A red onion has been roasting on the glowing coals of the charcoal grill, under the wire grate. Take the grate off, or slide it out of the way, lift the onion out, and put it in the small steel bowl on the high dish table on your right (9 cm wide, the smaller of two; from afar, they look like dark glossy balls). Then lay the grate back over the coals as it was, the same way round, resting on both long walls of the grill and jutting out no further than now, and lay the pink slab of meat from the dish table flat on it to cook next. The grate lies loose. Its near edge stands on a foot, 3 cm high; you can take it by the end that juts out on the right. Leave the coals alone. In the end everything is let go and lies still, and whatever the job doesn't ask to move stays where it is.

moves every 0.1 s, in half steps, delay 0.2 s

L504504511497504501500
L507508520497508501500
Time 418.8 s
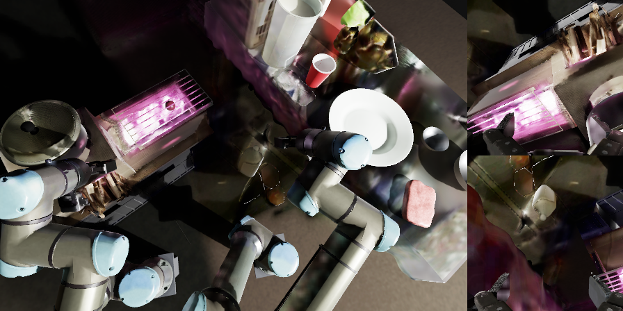C569 R558675330491587548401498484088 L407677303494588546401501486087

L517516547492518503500
L524522565489524504500
L534536597482536507500
L540544615480542507500
L545550628477548508500
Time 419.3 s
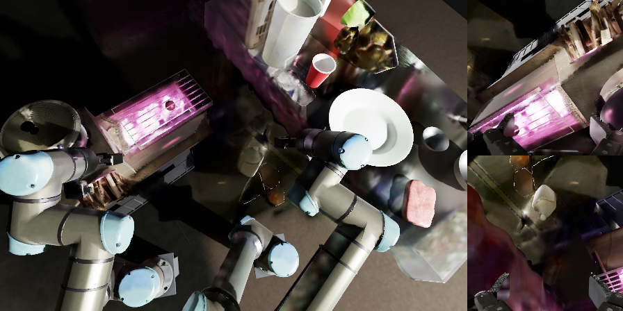C569 R558675330491587548401498484088 L411681314498591540400497501087

L547550629479548508500
L548550632478550510500
L547550633476550509500
L549550634476550509500
L548552632476550509500
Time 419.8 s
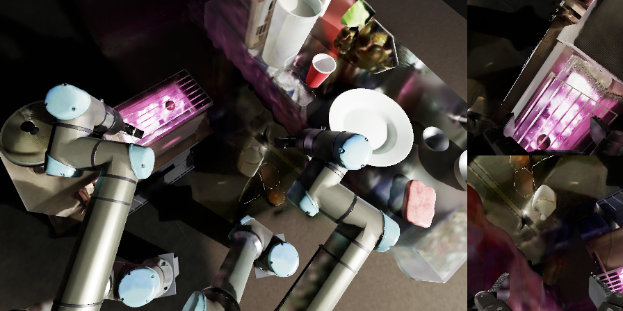C569 R558675330491587548401498484088 L421692341503597525407494536087

L547558629476552509500
L543562627475554509500
L539572621480542507500
L536580613487530505500
L527580590494512504500
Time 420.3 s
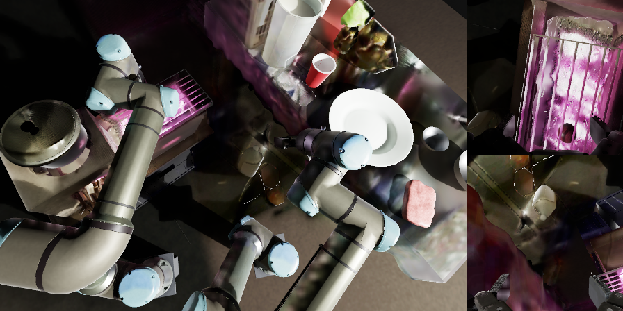C569 R558675330491587548401498484088 L431705371502600504429498571087

L519572571497506501500
L510550543
L507534529
L503516512
L501508507
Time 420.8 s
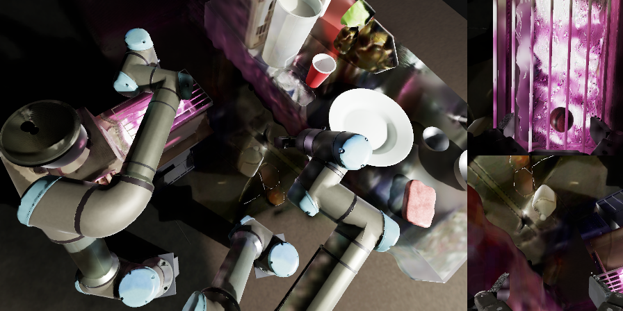C569 R558675330491587548401498484088 L436720388500600500436500577087

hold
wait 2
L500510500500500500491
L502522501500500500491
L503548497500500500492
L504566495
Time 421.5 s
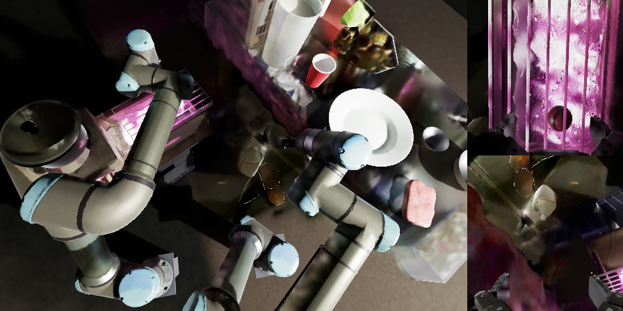C569 R558675330491587548401498484088 L436723389500600500436500577078

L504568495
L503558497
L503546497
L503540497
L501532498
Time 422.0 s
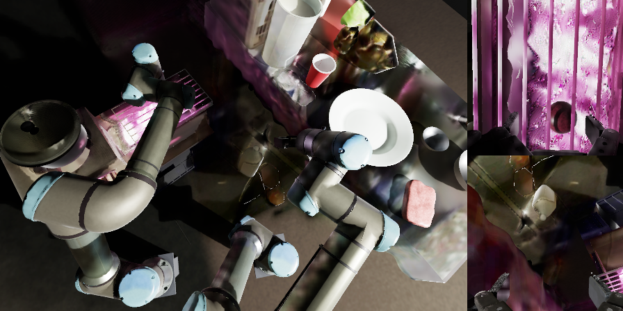C569 R558675330491587548401498484088 L437735389500600500436500577078

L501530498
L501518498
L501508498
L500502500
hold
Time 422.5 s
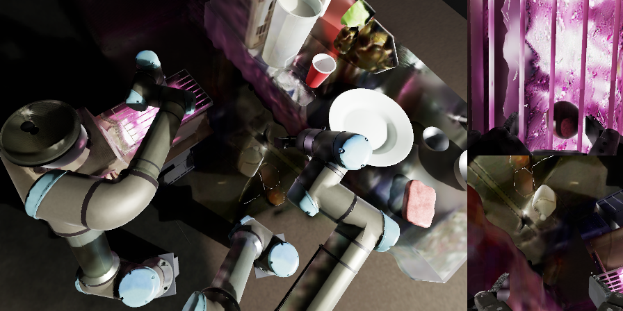C569 R558675330491587548401498484088 L437741388500600500436500577078

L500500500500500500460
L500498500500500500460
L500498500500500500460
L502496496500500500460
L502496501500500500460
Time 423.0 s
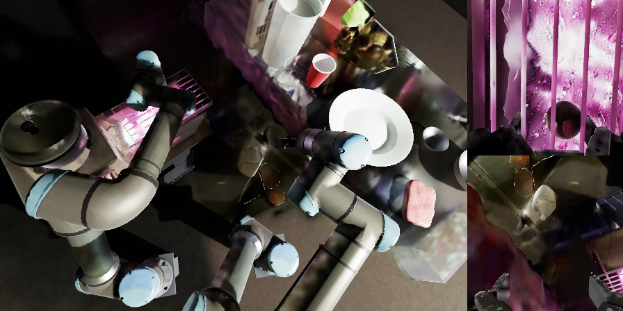C569 R558675330491587548401498484088 L437741388500600500436500577068

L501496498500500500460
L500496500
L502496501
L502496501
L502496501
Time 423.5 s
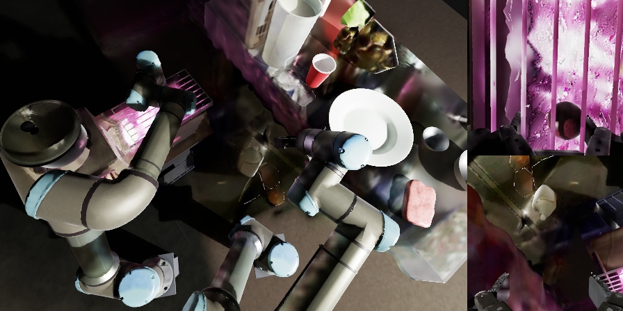C569 R558675330491587548401498484088 L437741388500600499436501577068

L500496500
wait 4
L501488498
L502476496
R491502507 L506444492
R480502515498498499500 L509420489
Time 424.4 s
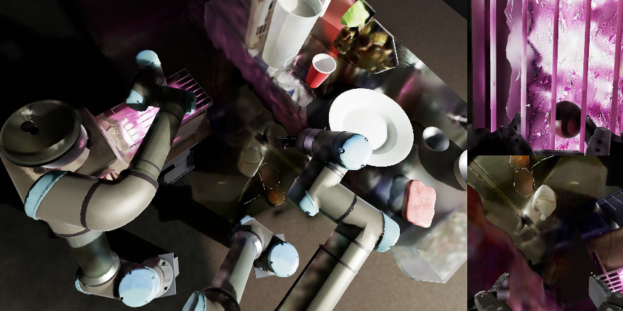C569 R558675330491587548401498484088 L437740388500600500436501577068

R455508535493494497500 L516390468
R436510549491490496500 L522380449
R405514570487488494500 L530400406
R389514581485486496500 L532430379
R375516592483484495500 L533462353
